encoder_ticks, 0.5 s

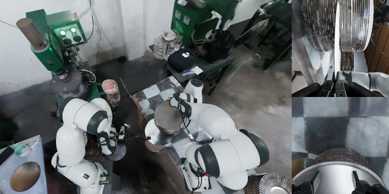R joints -18 -22 27 -158 21 136 56, 372 -293 150, 0 7 -100, -91 -42 -3, 65. L joints -32 24 0 -162 -121 92 93, 193 -47 88, -2 -100 -8, 3 -8 100, 2. Camera -123 -8 1211, 51 -3 -86, -6 -100 0
1845,1792,2352,254,2291,3599,2686,65,1683,2321,2044,206,674,3093,3104,2

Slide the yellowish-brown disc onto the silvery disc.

1849,1796,2353,230,2300,3624,2679,65,1696,2315,2069,198,764,3067,3107,0
